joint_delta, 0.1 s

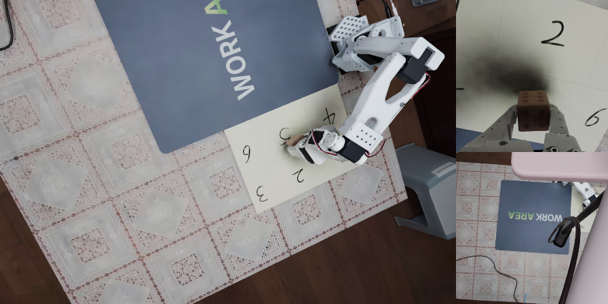R joints -39 9 6 72 -22, 175 131 41, 3 0 -100, 97 23 3, 28. Camera 398 -40 622, -15 21 -97, -90 38 22

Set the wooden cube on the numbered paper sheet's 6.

R448375663470403489
